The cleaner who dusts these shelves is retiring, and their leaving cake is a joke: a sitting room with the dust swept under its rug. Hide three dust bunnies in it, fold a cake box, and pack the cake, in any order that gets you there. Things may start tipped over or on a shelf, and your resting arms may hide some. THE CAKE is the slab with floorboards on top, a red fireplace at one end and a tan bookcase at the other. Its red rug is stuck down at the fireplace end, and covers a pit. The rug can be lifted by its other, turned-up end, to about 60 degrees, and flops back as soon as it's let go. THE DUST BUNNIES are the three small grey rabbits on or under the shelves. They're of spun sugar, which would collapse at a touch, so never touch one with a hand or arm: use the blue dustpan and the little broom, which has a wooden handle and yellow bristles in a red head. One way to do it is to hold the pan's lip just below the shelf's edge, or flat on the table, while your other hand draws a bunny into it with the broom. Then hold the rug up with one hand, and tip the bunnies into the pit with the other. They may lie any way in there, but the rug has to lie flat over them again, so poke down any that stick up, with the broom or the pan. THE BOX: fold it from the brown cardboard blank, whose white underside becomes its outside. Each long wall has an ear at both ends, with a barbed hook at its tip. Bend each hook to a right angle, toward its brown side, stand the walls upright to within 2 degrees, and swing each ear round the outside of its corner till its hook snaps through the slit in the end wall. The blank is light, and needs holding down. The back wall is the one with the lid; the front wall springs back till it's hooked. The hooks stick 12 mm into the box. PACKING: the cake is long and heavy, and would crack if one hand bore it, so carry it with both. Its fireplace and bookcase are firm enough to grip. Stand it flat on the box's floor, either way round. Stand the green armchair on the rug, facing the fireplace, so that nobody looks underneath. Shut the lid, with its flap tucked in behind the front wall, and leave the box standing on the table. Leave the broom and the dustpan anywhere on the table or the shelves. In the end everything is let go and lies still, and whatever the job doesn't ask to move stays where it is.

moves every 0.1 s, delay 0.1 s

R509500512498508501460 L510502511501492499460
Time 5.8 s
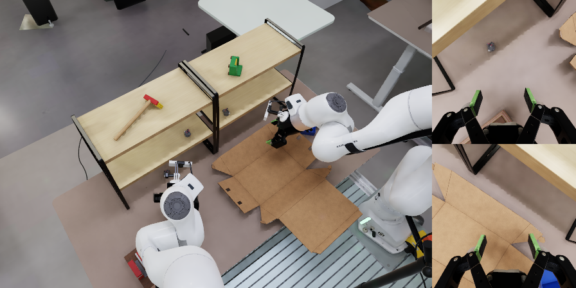C557 R554765434453583528528484595087e666653366 L466767369487587547599512506088e501653247

R518500525496516501460 L520503522502485497460
R514499520498511500460 L517503520501490499460
R511498516498510500460 L512502518501489499460
R515498520496515502460 L514502518501484498460
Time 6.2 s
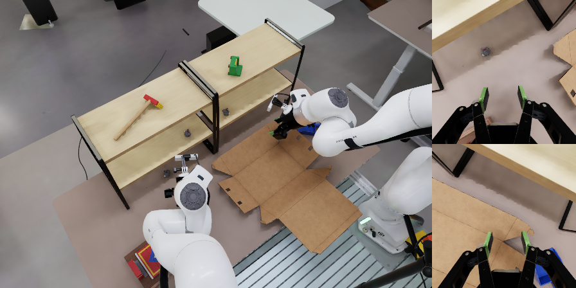C557 R560765442457584532546490588053e665653365 L472768376482587546597507525055e503654253

R515499520498511501460 L518502518501490499460
R512499517498510501460 L514502519501489499460
R515499520496515501468 L514503520502484497466
R515499520497511500478 L517502518501489499475
